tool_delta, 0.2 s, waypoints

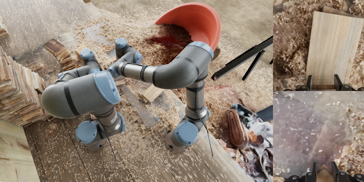R -87 941 671, -2 100 -3, 82 0 -57, 30. L -237 943 597, 12 99 2, -19 0 98, 44. Camera 984, 2 88 48, 100 -2 0

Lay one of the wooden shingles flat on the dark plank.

R512512499500500493471 L475491503499497493500
